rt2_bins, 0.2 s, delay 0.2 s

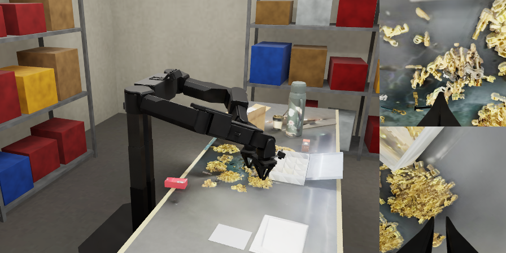R 695 -182 48, -1 0 -100, 72 -69 0, 16. L 606 -42 20, 1 -1 -100, -5 -100 1, 0. Base. Camera 918 -1604 792, -34 87 -34, 93 37 0

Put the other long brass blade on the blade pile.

0 128 128 128 128 128 128 215 124 135 130 129 130 126 209 128 128 128
